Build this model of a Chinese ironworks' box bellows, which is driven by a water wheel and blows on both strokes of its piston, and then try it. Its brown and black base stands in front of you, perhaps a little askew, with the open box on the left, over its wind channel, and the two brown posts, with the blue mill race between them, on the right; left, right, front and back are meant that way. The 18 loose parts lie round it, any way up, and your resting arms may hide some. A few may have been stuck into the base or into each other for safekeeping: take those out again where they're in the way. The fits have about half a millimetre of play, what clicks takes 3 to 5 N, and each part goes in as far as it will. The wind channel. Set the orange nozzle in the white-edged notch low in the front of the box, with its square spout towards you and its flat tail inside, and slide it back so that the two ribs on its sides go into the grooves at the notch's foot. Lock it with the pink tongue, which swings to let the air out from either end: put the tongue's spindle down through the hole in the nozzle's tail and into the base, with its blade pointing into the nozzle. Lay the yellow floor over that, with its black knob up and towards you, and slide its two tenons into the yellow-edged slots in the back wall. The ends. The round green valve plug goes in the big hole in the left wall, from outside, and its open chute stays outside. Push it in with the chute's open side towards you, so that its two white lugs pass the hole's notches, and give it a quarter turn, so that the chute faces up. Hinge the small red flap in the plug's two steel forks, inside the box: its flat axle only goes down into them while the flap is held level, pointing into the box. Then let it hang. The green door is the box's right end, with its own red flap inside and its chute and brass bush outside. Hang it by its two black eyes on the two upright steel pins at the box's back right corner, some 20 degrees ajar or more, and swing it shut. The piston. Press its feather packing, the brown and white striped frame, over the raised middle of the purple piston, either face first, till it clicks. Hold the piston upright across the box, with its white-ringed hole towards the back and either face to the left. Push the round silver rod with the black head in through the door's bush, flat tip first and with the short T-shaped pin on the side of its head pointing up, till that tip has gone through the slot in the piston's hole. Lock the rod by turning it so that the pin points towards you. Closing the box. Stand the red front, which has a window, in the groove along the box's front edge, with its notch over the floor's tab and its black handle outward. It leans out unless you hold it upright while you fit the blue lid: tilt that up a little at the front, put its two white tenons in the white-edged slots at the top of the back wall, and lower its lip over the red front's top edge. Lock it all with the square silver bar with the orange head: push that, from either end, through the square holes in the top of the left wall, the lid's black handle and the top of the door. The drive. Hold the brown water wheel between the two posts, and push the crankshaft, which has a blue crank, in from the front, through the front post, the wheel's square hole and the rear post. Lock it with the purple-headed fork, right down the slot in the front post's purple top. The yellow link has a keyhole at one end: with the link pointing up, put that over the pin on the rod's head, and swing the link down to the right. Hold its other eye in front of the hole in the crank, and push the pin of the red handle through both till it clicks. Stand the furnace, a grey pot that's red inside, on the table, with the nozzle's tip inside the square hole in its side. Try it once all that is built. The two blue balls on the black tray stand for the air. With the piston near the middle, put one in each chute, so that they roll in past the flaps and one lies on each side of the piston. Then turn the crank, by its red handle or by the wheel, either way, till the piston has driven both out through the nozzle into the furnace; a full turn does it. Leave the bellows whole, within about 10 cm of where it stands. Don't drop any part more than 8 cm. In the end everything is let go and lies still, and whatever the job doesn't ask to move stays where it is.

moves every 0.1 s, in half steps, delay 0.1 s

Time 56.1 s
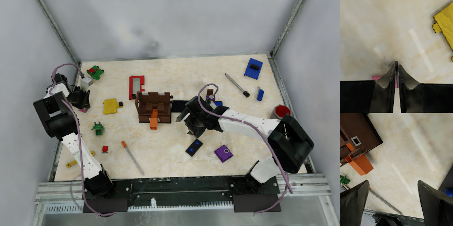C559 R505720363471584546565553446075 L384738406529584546588496452005

L503502496
L503502496
L503502496
L503502496
L503502496
L503502496
L503502496
L503502496
L503502496
L503502496
L503502496
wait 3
L501480497
L503458496
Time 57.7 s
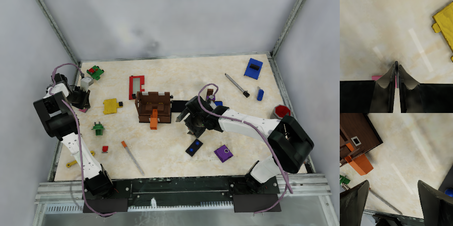C559 R505720363471584546565553446075 L385738405530585543587494452005

L503422501
L495386513504498500497
L503348530509486496497
L516322541513476489497
